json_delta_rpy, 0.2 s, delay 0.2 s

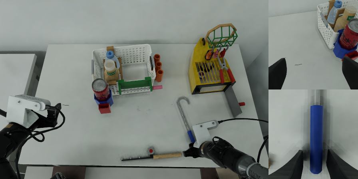R 161 -208 17, 25 7 -97, 28 -96 0, 31. L 237 310 267, 80 -16 -58, -20 -98 0, 76. Camera 3 14 854, 44 3 -90, 2 -100 -3

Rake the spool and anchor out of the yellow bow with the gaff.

{"right": {"grip": 0.36}}
